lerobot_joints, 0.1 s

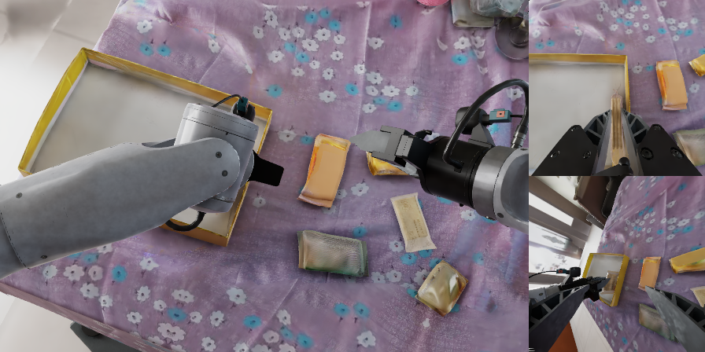R joints -65 -4 44 -118 134 25 -10, 410 -181 195, 50 61 -61, -1 -70 -71, 81. L joints 32 -65 -9 -96 -119 37 71, 448 -6 76, 40 -9 -91, -33 -94 -5, 13. Camera 101 -4 859, 39 -5 -92, -3 -100 4
{"right_j1.pos": -65.4, "right_j2.pos": -4.5, "right_j3.pos": 44.2, "right_j4.pos": -117.7, "right_j5.pos": 133.7, "right_j6.pos": 24.6, "right_j7.pos": -10.2, "right_grip.pos": 99, "left_j1.pos": 31.7, "left_j2.pos": -64.9, "left_j3.pos": -9.2, "left_j4.pos": -95.7, "left_j5.pos": -119.2, "left_j6.pos": 36.9, "left_j7.pos": 70.7, "left_grip.pos": 16}

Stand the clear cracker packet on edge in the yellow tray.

{"right_j1.pos": -65.4, "right_j2.pos": -4.5, "right_j3.pos": 44.2, "right_j4.pos": -117.7, "right_j5.pos": 133.7, "right_j6.pos": 24.6, "right_j7.pos": -10.2, "right_grip.pos": 100, "left_j1.pos": 32.2, "left_j2.pos": -65.5, "left_j3.pos": -8.9, "left_j4.pos": -95.1, "left_j5.pos": -118.5, "left_j6.pos": 36.5, "left_j7.pos": 70.2, "left_grip.pos": 12}
